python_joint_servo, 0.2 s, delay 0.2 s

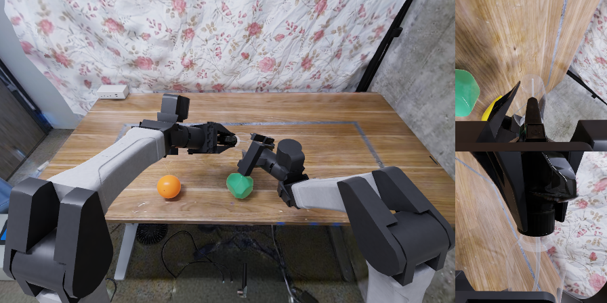R joints 18 117 61 51 -23 -53, 531 -43 124, 76 65 -7, 45 -43 78, 56. L joints -13 110 91 -24 30 -99, 470 17 198, 50 -62 -60, 75 -3 66, 29. Camera 19 23 632, 68 1 -73, 0 -100 -1
right.servo_j([0.313, 2.042, 1.071, 0.894, -0.394, -0.932])
right.gripper.move(0.056)
left.servo_j([-0.224, 1.916, 1.586, -0.427, 0.519, -1.734])
left.gripper.move(0.029)

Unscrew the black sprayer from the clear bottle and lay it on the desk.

right.servo_j([0.315, 2.041, 1.079, 0.906, -0.389, -0.932])
right.gripper.move(0.035)
left.servo_j([-0.173, 1.819, 1.544, -0.499, 0.547, -1.717])
left.gripper.move(0.006)
